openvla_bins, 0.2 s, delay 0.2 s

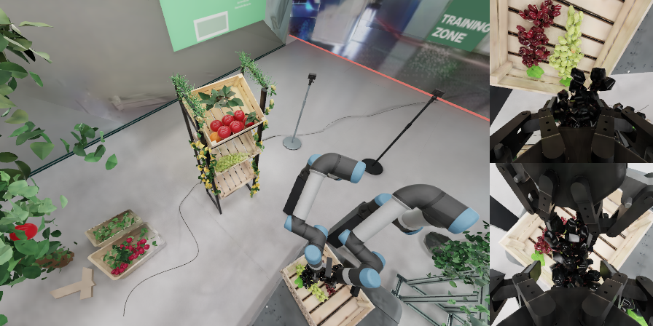R 428 631 1046, 36 67 65, -37 74 -56, 85. L 479 654 1039, -32 47 82, -65 52 -55, 50. Camera 1559, 0 -61 -79

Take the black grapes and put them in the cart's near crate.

115 100 116 123 120 134 255 128 128 128 128 128 128 31
